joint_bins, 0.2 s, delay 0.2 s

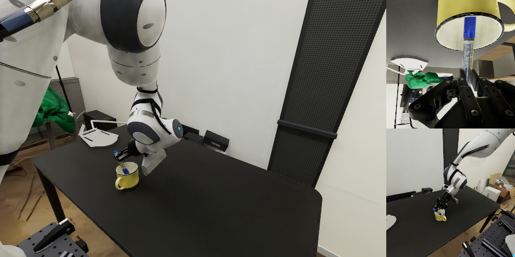R joints -17 31 34 -129 67 137 -145, 446 315 139, -15 81 -57, -99 -17 1, 16. Camera 38 -313 603, 77 48 -43, 54 -84 3

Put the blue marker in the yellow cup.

128 131 128 129 128 129 127 0
